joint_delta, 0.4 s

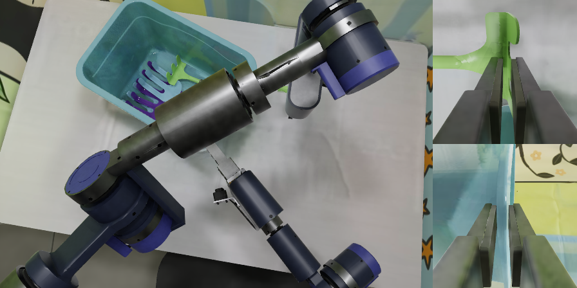R joints 98 -103 -112 -101 -2 27 -96, 427 95 178, 77 64 -9, 7 5 100, 8. L joints 9 112 -43 -35 -44 98 35, 562 -68 150, 10 -8 -99, -99 12 -11, 5. Camera 304 56 780, 21 5 -98, 5 -100 -4

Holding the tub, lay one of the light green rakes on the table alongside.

R500500500500500500500492 L559513572555487397438495
